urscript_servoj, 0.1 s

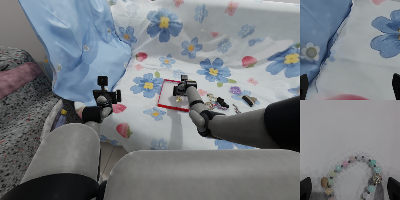R joints -20 -14 13 -62 -10 43 2, 689 -179 34, 64 -6 -77, -10 -100 0, 80. L joints 23 19 14 -141 17 46 -2, 540 272 181, 93 1 -37, 1 -100 0, 89. Torso joints 302. Base. Camera 60 62 617, 69 -1 -72, -1 -100 1
servoj([-0.3495, -0.2444, 0.2298, -1.0818, -0.1759, 0.7580, 0.0314]) # right
rq_move(29) # right
servoj([0.4012, 0.3260, 0.2434, -2.4540, 0.2971, 0.8108, -0.0397]) # left
rq_move(3) # left
set_torso([0.302])
set_base([0.000, 0.000, 0.0000])

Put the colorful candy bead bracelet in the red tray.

servoj([-0.3495, -0.2444, 0.2298, -1.0857, -0.1759, 0.7580, 0.0296]) # right
rq_move(20) # right
